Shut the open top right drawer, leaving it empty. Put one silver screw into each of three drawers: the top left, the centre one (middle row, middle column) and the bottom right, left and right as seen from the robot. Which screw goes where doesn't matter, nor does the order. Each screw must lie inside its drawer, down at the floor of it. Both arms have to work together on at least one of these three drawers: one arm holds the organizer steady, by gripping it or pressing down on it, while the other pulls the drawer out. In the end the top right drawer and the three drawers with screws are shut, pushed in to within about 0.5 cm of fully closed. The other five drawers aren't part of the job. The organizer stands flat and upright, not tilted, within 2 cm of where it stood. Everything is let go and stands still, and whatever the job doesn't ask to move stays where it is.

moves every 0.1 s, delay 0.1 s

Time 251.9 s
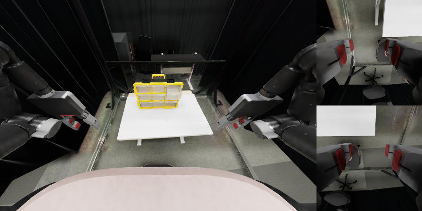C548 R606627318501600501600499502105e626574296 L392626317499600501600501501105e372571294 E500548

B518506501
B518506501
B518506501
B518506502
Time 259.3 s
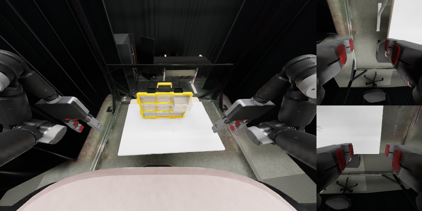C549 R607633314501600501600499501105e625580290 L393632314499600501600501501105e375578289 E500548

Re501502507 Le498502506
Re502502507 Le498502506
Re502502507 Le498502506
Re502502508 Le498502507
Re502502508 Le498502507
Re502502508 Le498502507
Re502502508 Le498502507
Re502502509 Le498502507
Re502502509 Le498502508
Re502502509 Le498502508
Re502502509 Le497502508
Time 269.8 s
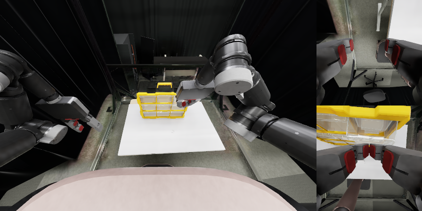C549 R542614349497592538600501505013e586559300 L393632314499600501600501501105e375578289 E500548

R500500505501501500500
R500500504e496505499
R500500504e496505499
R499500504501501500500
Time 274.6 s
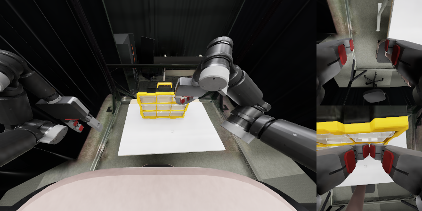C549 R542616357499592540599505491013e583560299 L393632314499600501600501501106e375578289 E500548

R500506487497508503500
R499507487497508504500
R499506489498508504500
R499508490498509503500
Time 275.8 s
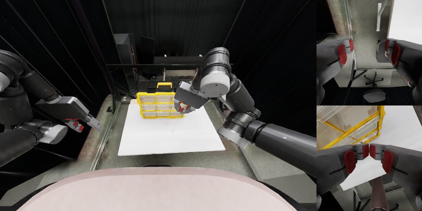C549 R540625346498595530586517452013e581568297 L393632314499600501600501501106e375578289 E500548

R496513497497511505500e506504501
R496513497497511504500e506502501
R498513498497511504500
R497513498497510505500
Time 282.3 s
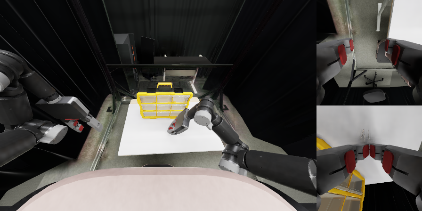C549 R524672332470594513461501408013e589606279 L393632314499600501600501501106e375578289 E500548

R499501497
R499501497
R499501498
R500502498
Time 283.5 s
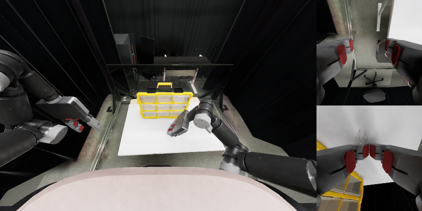C549 R523674330470594513461500408013e589608277 L393632314499600501600501501106e375578289 E500548

hold
hold
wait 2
R500502500
R500503500
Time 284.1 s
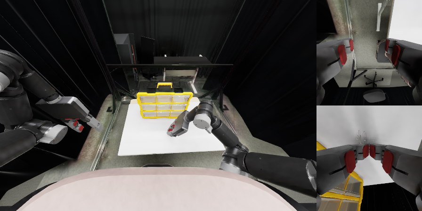C549 R523675329470594513461500408013e589608277 L393632314499600501600501501106e375578289 E500548

R500503499
R501503499
R503502499
R504501499
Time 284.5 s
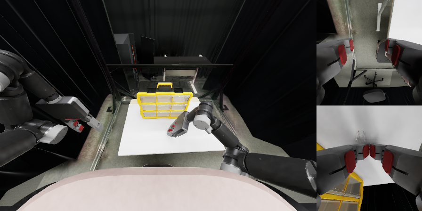C549 R523676329470594513460500408013e589609276 L393632314499600501600501501106e375578289 E500548

R504500499
R504500499
R504500499
R504500499
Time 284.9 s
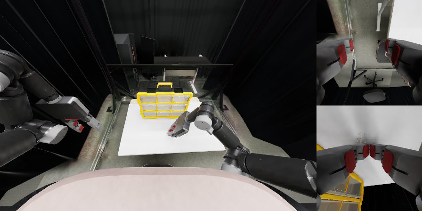C549 R525676329470594514460500408013e590609276 L393632314499600501600501501106e375578289 E500548

R503500499
R502500499
R502501499
R503501499
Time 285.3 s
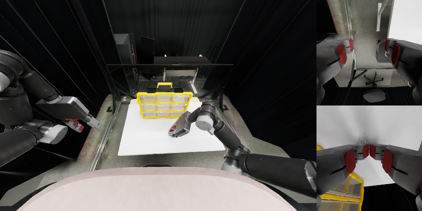C549 R526676329470594514460501408013e591610275 L393632314499600501600501501106e375578289 E500548

R502500499
R502500499
R502500499
R502500499
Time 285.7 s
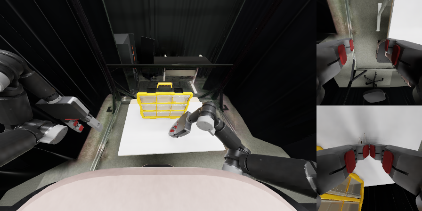C549 R527676328470594514460501408013e592610275 L393632314499600501600501501106e375578289 E500548

R502500499
R503500499
R503500499
R502500499
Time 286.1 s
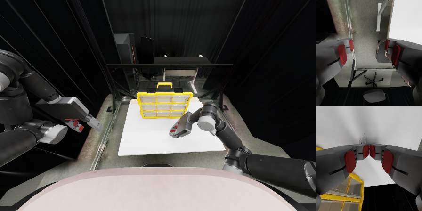C549 R528676328470594514460501408013e592610275 L393632314499600501600501501106e375578289 E500548

hold
hold
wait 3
R506500499
R511500497
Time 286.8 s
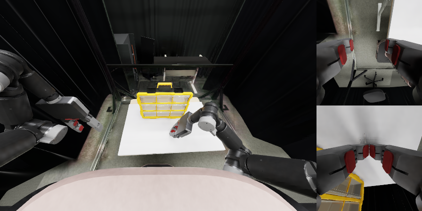C549 R529676328470594514460501408013e593611274 L393632314499600501600501501106e375578289 E500548

R513501496
R513501496
R513500496
R512500496
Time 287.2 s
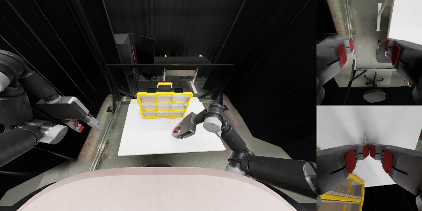C549 R535676326470594514460501408013e597612273 L393632314499600501600501501106e375578289 E500548

R507500498
R507500498
R508500497
R508501497
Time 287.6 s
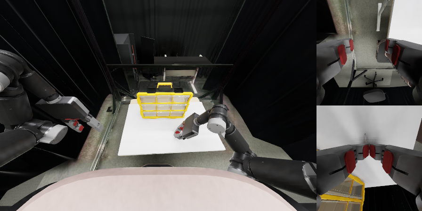C549 R538676325470594514460501408013e599613272 L393632314499600501600501501106e375578289 E500548

R507500498
R507500498
R507500498
R506500498
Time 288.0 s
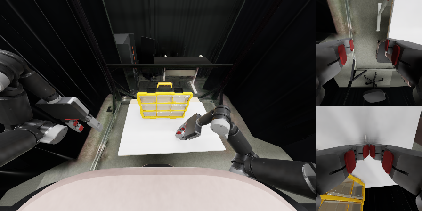C549 R541676324470594514460501408013e601614270 L393632314499600501600501501106e375578289 E500548

R505501498
R505500499
R505500499
R504500499
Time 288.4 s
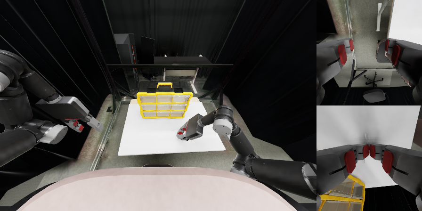C549 R543676323470594514460501408013e602614270 L393632314499600501600501501106e375578289 E500548

R504500498
R504500499
R502500499
R502500499
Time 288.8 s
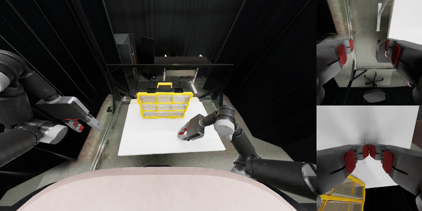C549 R544676323470594514460501408013e603615269 L393632314499600501600501501106e375578289 E500548

R502500499
R502500499e497503496
R503500500e497503496
R502500500
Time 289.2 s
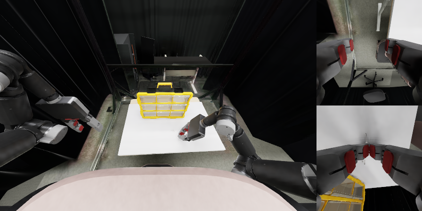C549 R545676323470594514460501408013e603615268 L393632314499600501600501501106e375578289 E500548

R502500499
R502500499
R502501499
R502500499
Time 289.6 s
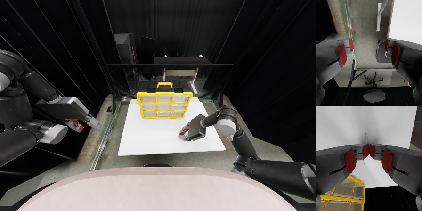C549 R546676322470594514460500408013e603615268 L393632314499600501600501501106e375578289 E500548

R503500499
R503500499
hold
hold
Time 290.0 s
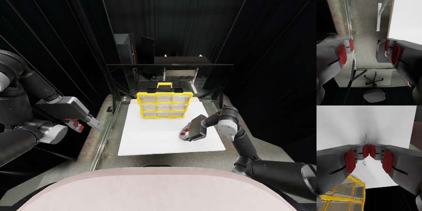C549 R547676322470594514460501408013e603615268 L393632314499600501600501501106e375578289 E500548

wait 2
R496496501
R493491503
R494491503
R492496504
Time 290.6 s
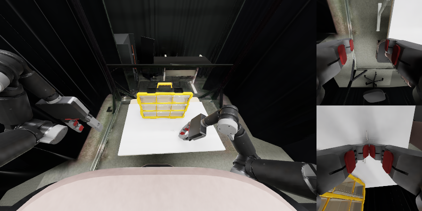C549 R546674323470594514460501408013e602615269 L393632314499600501600501501106e375578289 E500548

R488499506501502501500
R487499507
R487499506500502500500
R487499507
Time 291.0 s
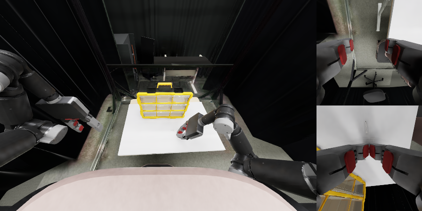C549 R541673325470594515459501409013e599614270 L393632314499600501600501501106e375578289 E500548

R491499505500501500500
R491499505500502500500
R489500506500503500500
R487500506
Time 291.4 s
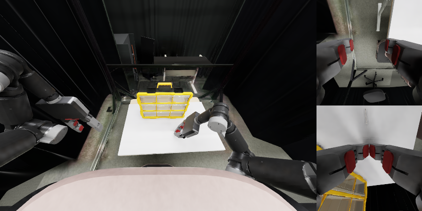C549 R537673327470594515456501410013e596613272 L393632314499600501600501501106e375578289 E500548

R487500506500502500500
R488499506
R491499505500502500500
R491500505
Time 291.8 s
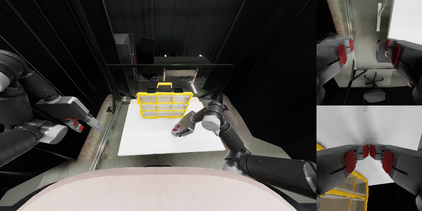C549 R532673329471594516454501411013e592611274 L393632314499600501600501501106e375578289 E500548

R491500505
R492500504500501500500
R493499504
R494499504500502500500
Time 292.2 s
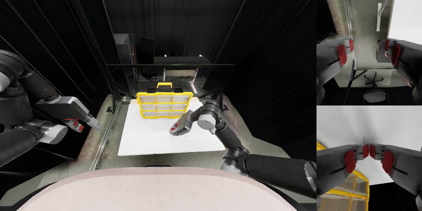C549 R528673331471594517452501412013e590610275 L393632314499600501600501501106e375578289 E500548

R494500503
R494500502
R495500503
R496500503500501500500
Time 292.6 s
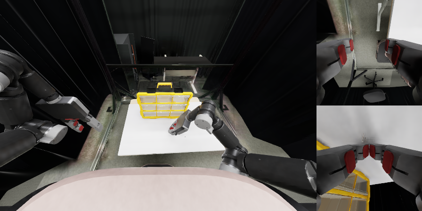C549 R526673332471594517451501413013e588609275 L393632314499600501600501501106e375578289 E500548

R496500502
R496500502
R497499502
R498499501500501500500
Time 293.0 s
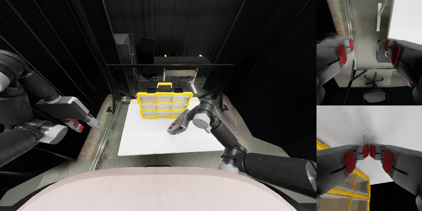C549 R524673334471594517450501413013e587608276 L393632314499600501600501501106e375578289 E500548

R498501501
R498502501e505497505
R498501501e506497505
R500501502
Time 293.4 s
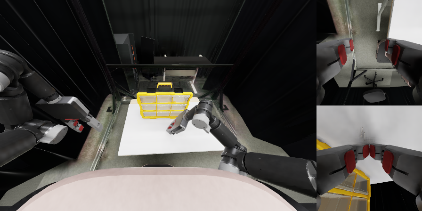C549 R523673334471594518450501414013e587608277 L393632314499600501600501501106e375578289 E500548

R498501501
R498502501
R498502501500501500500
R499501501
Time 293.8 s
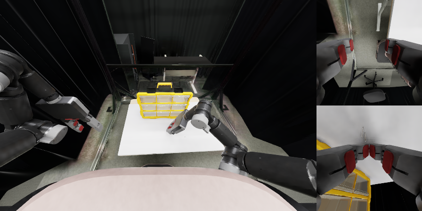C549 R523674334471594518449501414013e588608277 L393632314499600501600501501106e375578289 E500548

R498501501
R498501501
R498501501
hold
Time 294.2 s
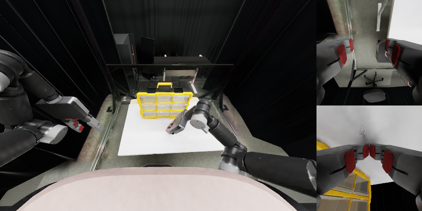C549 R522674334471594518449501414013e587607277 L393632314499600501600501501106e375578289 E500548

hold
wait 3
R501502500
R501504500
R501504499
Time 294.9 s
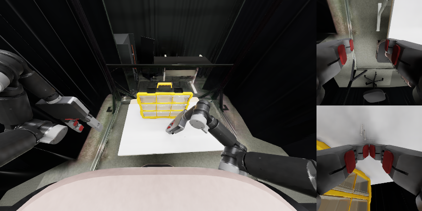C549 R521675335471594518449501414013e587607277 L393632314499600501600501501106e375578289 E500548

R501504499
R504502498
R506501497
R507501496
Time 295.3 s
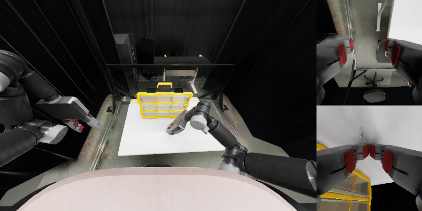C549 R522676334471594518448501414013e588608276 L393632314499600501600501501106e375578289 E500548

R507500495
R509500495
R509501495
R506501496
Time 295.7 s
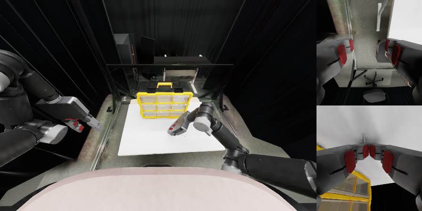C549 R526676332471594518448501414013e590610275 L393632314499600501600501501106e375578289 E500548

R506500496
R507500496
R506501496
R506500496
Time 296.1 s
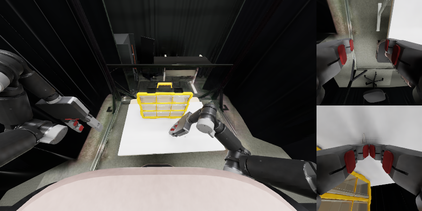C549 R528676331471594518448501414013e592611274 L393632314499600501600501501106e375578289 E500548

R506500496
R506501497
R505501497
R504500497
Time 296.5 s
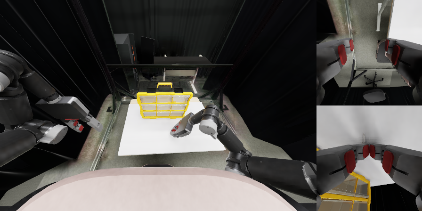C549 R531676329471594518449501414013e594612272 L393632314499600501600501501106e375578289 E500548

R504500498
R504500498
R504500498
R503500498
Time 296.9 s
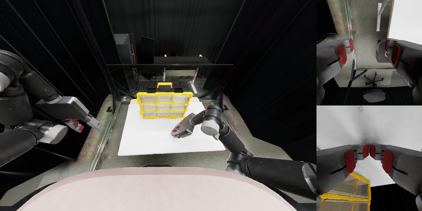C549 R532676328471594518448501414013e594613272 L393632314499600501600501501106e375578289 E500548

R503501498
R502501499
R502500499
R502500498
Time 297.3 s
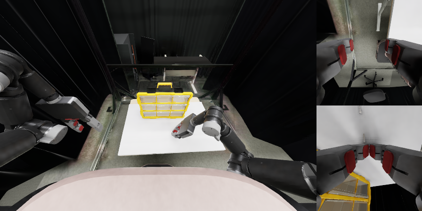C549 R533676328471594518449501414013e595613271 L393632314499600501600501501106e375578289 E500548

R502500498
R502500499
R502500499
R502500498
